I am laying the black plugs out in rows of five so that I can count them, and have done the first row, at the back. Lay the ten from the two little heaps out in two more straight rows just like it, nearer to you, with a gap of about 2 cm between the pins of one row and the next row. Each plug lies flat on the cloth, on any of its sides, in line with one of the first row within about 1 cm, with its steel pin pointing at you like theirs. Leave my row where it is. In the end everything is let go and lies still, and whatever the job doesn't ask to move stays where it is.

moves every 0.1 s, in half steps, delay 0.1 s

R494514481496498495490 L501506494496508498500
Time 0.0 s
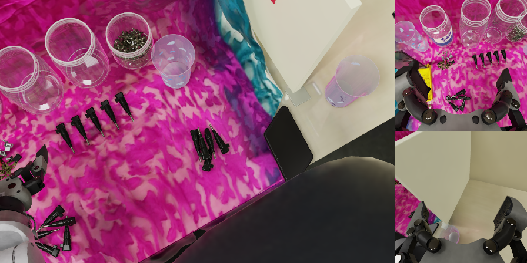C579 R579674343424525560563504577121e610696238 L418706280471562573593502535121e468697168

R488528459491494488490 L501512489490516497500
R485538444488492484477e546472441 L495514484488518498488
R484542441488492484482e554464434 L495512484489520499489
R484550437485490481489 L493514483488522498493
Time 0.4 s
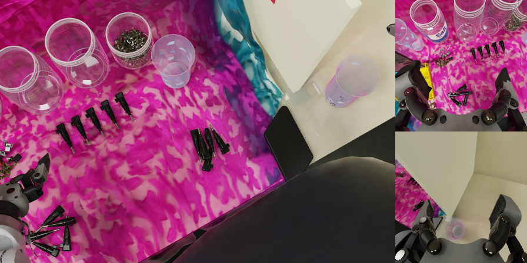C579 R577679336424533556561504579101e614694231 L419709277481567572597502524114e464696167

R483548436486490479481 L493514483487522500491
R482544438490490481483 L493512485488520500492
R481544439490490481490e536458447 L495512484487520500495e438478480
R480546441490490481484e539454449 L496514482487522500492e430472478
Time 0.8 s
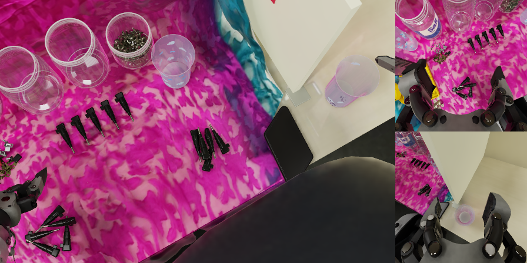C579 R574688324426548548556503583079e619689221 L419712274494573568600501508103e456694166

R479552438490486481485 L494516481487524502492
R475550441493486485490 L496516482486522501495
R471550448493488485487 L497514485486520501491e437466486
R468550450493488487488e513474473 L497512485487522502492e431456480
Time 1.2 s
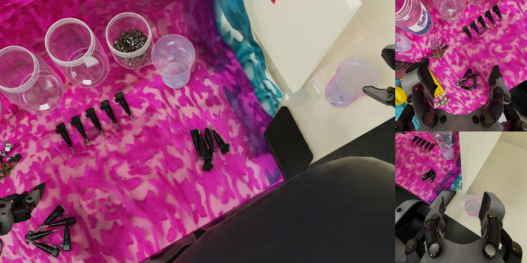C579 R570698312430560539549501587062e622683213 L419715270504580560600501491094e445689163

R468550450495486488492e518472476 L495516479486524504495
R468556450493484487489 L496516482486522504492
R463554455494484490490 L497516485486522504492e445456493
R461552458494484490494 L497514485488522505495e439448491
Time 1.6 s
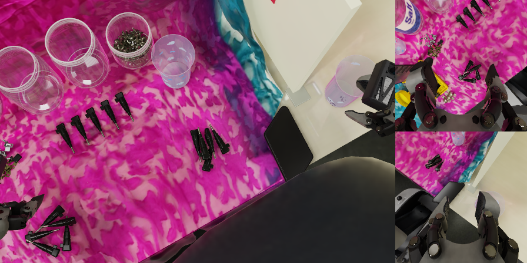C579 R564708303433567530540500592046e624680209 L419719266512585552597501475083e434683161

R458550461494486490491e519486503 L494516478487522507491
R454548463496484491492e530480512 L499516481487522507492
R457552458495482488495 L498516483487522507495e456456506
R453548465494484485493 L497514485488524505492e451448505
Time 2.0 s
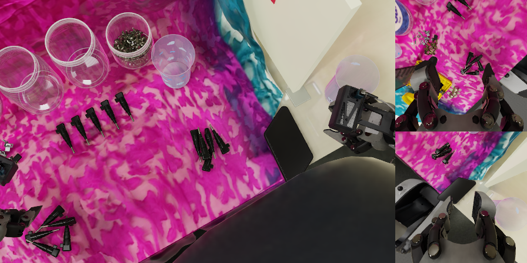C579 R556719296436574521531500595036e625679210 L420722262516589542591502460073e426675161

R445542472493484483494e527506558 L494516478486524508492
R442534477495482484500e530506574 L498514483487520507495
R440532481496480477500 L498516483487524507491e472466514
R432526490496482475500 L496516482488528509492e467460514
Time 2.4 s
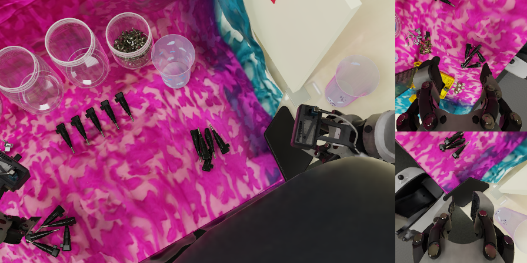C579 R546728290445582511521501598030e628681220 L420725258519594530583501444064e419669162

R442512498499486481500 L493512483491520509495
R441506504501486482500e483522614 L497514485491520509492
R434510505498486474500e462526636 L495518479487526511492e482476515
R450506509500486479500 L499512486491520509495e479470514
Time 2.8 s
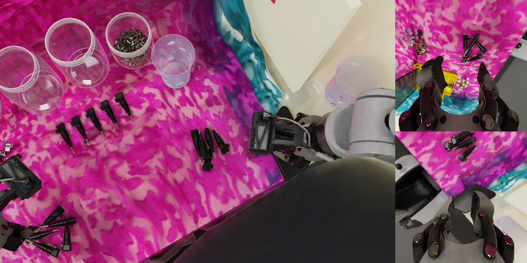C579 R535732289459591504513502599030e624687241 L419729254517597519572501431054e415664164

R443502512501488482500 L493512483492520511491
R434508507500488475500e456456688 L495516479491528513492
R451506510504486480500e463448660 L499514486492520510495
R460506524508486477500e444438645 L501512489493518508492e484476512
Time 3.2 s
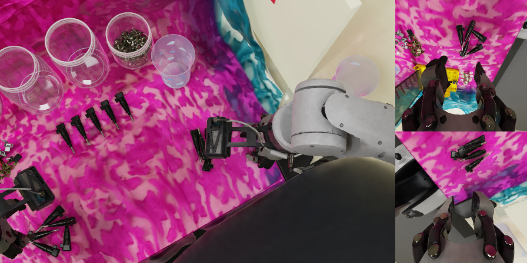C579 R522734288472596499505503600030e614686268 L418732250512599510560501420044e413660167

R452506517505490475500 L500512487492522510492e483470511
R453502520505490478500 L495510484493522512495
R467498514504492489500 L499506493496512507500
R474500511505494491500 L501506494498510504492
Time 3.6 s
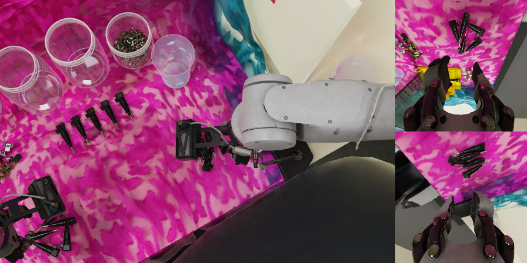C579 R515736290487599499499501600030e601676290 L418735247506600505548501413036e411657168

R475504504501494489500e449464543 L499506493497512505492e487476507
R472502505501494489500e447464539 L500506491497510505495e486472508
R476498510505496491500 L494502494499508506500
R481500506501496494500 L497502496498506504500
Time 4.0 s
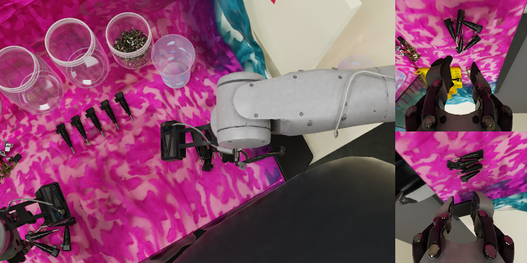C579 R510737291494600499496501600030e592671297 L418736246503600502542501409029e409654169

R484502500500496496500 L500502496498506504500
R487502502501498494500e470472522 L499502497498506504500e492480507
R486500501501498494500e467468523 L502502496499506502500e489476508
R485498507503496495500 L495500497500506504500
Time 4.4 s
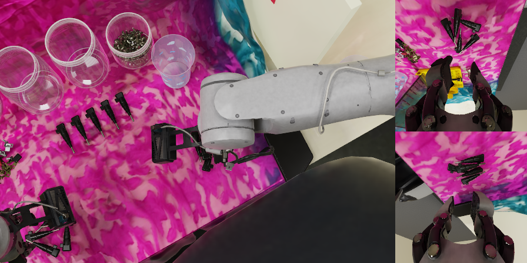C579 R507737290499600499494501600030e586668300 L419737245502600501538500408029e409653170

R488500505
R497500501e490482510
Re494482511
R502498505
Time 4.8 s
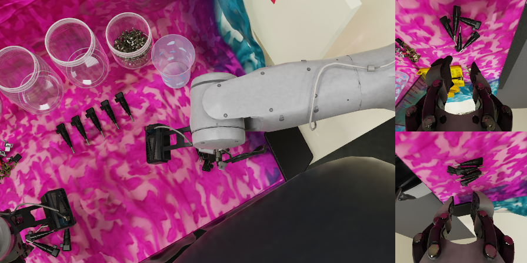C579 R506737291500600499492501600030e583665302 L418737244500600501537501407029e408652170

hold
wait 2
R500502500500484500500 L515522510500506500500
R500502500500468500500 L528544520500512500500
R500502500500464500500 L542560523498514499500
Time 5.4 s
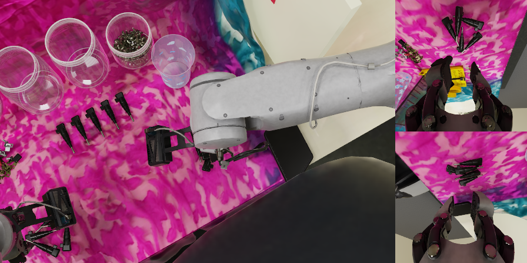C579 R506737291500600499484501599030e583663303 L419739246499600502534502406029e408653172

R501502503500466500500e490462518 L541564520496512498500e510526544
R501502503503476499500e487454520 L534548514497508496500e502508538
R503500511504474497500 L518544512500510500500
R501500503500464500500 L516552516499512502500
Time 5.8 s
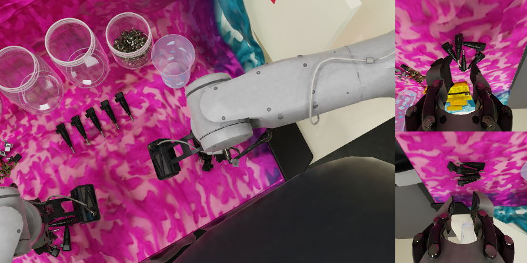C579 R506738291501600500462501593030e581658306 L426750250500600501526501403029e410658179

R499502502500462500500 L518550505498508499500
R501502503502462501500e489466512 L511542497e499498522
R499502502502462501500e486460513 L501528494e493484521
R502500505503460499500 L496514500
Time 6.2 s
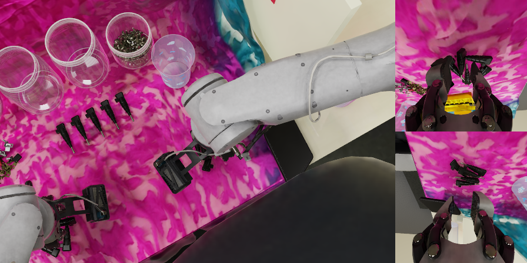C579 R506739290500600499438501579030e580654307 L428758251501600501521501402029e411661183

R501500503503460499500 L498506504499502502484
R501502503501460498500 L502504501500502500484
R500502500500460500500 L502502501500500500485e491478516
R499502502502462501500 L500502500500500500493e489474519
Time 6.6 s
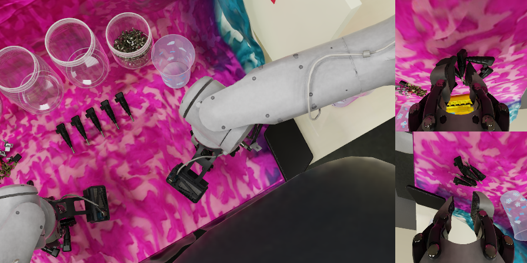C579 R506739290501600500418501557030e579650308 L428760252501600501521501402014e411659185

R502502501500462500500 L496484498499500502494
R502502501500462500500e491480504 L496468500499498502495
R501502503500462500500e488476505 L509462512501482498495
R501502503503460499500 L513462526503466499490e493478517
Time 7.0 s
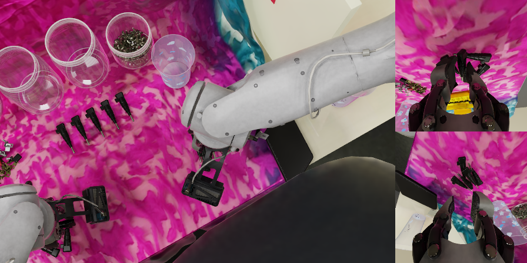C579 R507739290500600500405500531030e578648309 L428756251500600500523500403014e409655187

R499502502503460499500 L519466531503462499490e495482525
R501502498500462500500 L521468532502462501490
R502502501500468500500 L524474531502468501490
R503500506504474497500e468444505 L522476530500476500490
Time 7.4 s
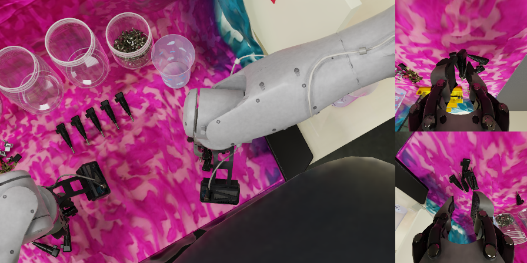C579 R506740290499600500400499504030e576643309 L432750256500600500549500413014e409654189

R502500505502478496500e473456503 L518480526501480498490
R501498507503482499500 L513484523503484499490
R501498507502492501500 L505490512502490501490
R502500501500490500500e480468498 L507492513500490500490
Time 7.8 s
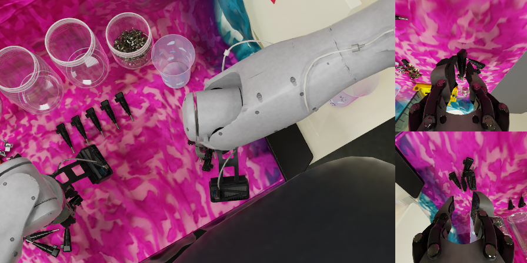C579 R506740290500600500401500489030e571636310 L435747260500600501560500420014e409654192

R502502501501486498500e471458498 L507492513500488500490
R501498507504484497500 L507490515502486501490
R500498504503486499500 L507490513502486501490
R502500505500488500500 L509490512500486500490
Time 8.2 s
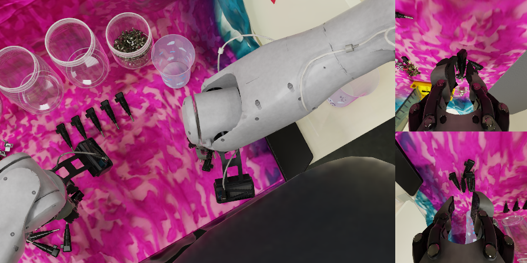C579 R507740290500600500402500480030e568631310 L436745262500600500566500425014e410655194

R503502504500488500500e470458493 L508492511500488500490
Re464452491 L504494509502448501490e498492508
R502496508 L500496504502406501490e500500500
R500498504 L500498500500396500490
